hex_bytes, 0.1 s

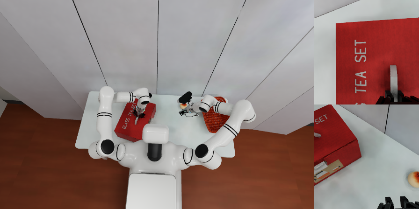R 180 1148 534, -25 92 30, 76 0 64, 20. L -131 1194 516, -20 98 6, 93 20 -31, 13. Camera 1355, 1 89 46, 100 -1 0

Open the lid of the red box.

800800800800800800ADE8017C679C7CB80D801FFF
